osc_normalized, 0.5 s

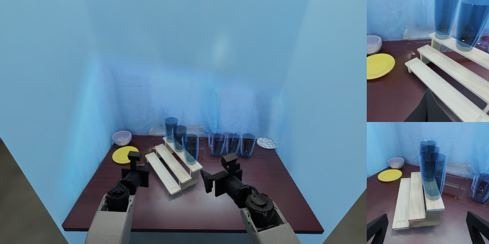R 620 -47 262, 89 43 -17, 44 -90 0, 88. L 698 225 195, 95 -15 -27, -16 -99 0, 0. Base. Head 0 31. Camera 149 62 743, 86 0 -52, 0 -100 0

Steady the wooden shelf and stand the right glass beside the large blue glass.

[0.000, 0.000, 0.000, 0.000, 0.000, 0.000, -0.96, 0.000, 0.000, 0.000, 0.000, 0.000, 0.000, 1.00, 0.149, 0.038, 0.000, 0.000, 0.000]
